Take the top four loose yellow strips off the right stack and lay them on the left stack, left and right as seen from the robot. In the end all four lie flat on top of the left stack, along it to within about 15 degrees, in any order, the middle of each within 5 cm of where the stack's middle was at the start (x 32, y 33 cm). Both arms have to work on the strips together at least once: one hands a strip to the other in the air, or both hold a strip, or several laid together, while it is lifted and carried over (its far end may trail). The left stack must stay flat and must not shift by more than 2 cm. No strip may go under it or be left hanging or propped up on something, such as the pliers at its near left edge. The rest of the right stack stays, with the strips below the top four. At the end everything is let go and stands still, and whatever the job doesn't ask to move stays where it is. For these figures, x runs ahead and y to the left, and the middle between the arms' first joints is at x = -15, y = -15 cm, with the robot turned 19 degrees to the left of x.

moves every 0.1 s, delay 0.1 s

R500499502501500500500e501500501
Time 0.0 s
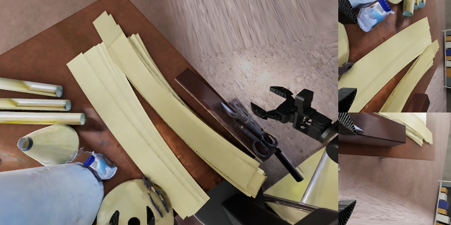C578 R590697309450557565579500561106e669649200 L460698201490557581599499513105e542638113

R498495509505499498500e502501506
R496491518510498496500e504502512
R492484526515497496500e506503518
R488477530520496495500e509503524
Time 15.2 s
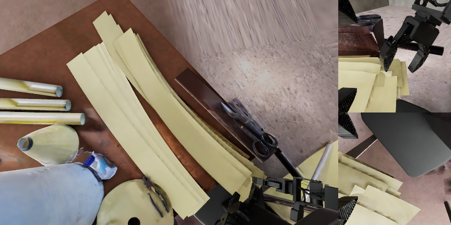C578 R604750215450586511414449508097e694635226 L581720212552559562462581455105e535632108

R502501497
R502501497
R502501497
R502501497
R502501497
R502501498
R502501498
R502501499
R502497499
R502493499500500501500
R502478502500499503507
R500465506499499505507
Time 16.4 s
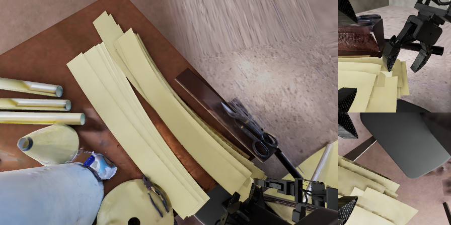C578 R606747214450586510414449508097e696632227 L581720212552559562462581455105e535632108

R499474506500500504506
R498474508500500505500 L499500499
R498466509499499507500 L498500498
R500463512499499508500 L497500498
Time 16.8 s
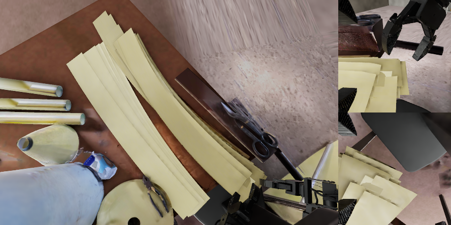C578 R607735216444583508418444508104e701625232 L581720212552559561462581455105e534632107

R498463512498499510500 L493500496
R496462513498498511500 L490500494
R496465514498498511500 L489501493
R495465514498498512500 L488500493
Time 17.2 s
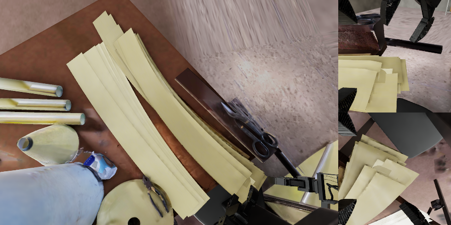C578 R607722219433574504426433508104e704614242 L578720210553559561462581455105e532630106

R495464515498497512500 L487500492
R494466514498497511500 L487500492
R491467516497497512500 L488500492
R488466518497498514500 L488500493
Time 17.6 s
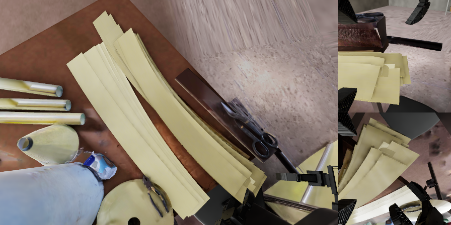C578 R606709223422563497437423510104e705604251 L574720206553559561462581455105e530628105

R488471520499498512500 L490501494
R483478522499498511500 L493501496
R476480527498498512500 L495501497
R476483529500498511500 L496501498
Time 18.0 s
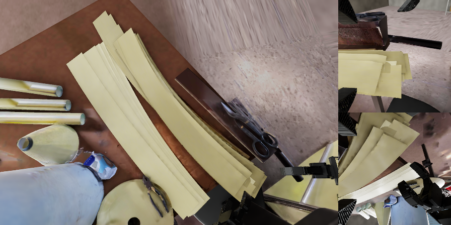C578 R601700231413549493450414512104e703600257 L571720205553559561462581455105e528626104

R476485530500498511500 L497501499
R473485529499498511500 L498501500
R471486533500498511500 L498501500
R471485532499498512500 L498501500
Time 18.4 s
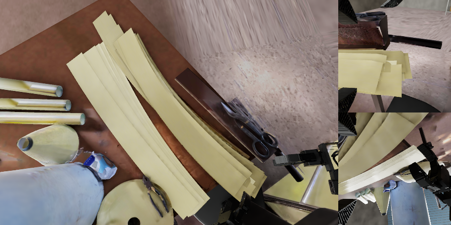C578 R592695240408537488462408513104e702603258 L571720204552559561462581455105e528626104

R471485533499499512500
R471485532500499511500
R481489521501499507500
R484490519500499507500
